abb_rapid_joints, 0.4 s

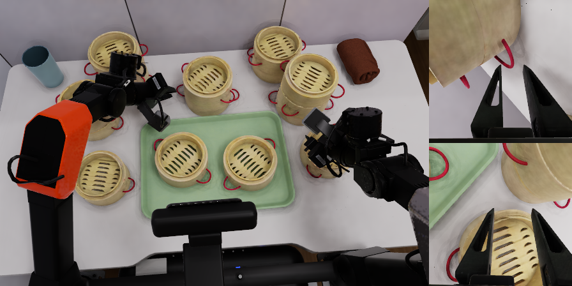R joints 7 81 -38 1 8 -39, 303 -272 94, 71 26 -65, 59 -72 36, 35. L joints -19 129 -93 11 -26 128, 483 83 46, 39 -64 -66, -17 65 -74, 20. Camera -31 -15 832, 41 -1 -91, -7 -100 -2
T_ROB_R: MoveAbsJ [7.3,80.9,-37.6,0.7,8.5,-38.9], vmax, fine, tool0;
T_ROB_R: g_MoveTo 35.0;
T_ROB_L: MoveAbsJ [-18.6,129.3,-93.5,10.6,-26.0,128.3], vmax, fine, tool0;
T_ROB_L: g_MoveTo 20.4;

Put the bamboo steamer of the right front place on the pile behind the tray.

T_ROB_R: MoveAbsJ [-10.0,75.0,-32.6,1.2,14.3,-23.6], vmax, fine, tool0;
T_ROB_R: g_MoveTo 35.5;
T_ROB_L: MoveAbsJ [-18.1,129.3,-93.4,10.7,-26.1,128.4], vmax, fine, tool0;
T_ROB_L: g_MoveTo 18.8;
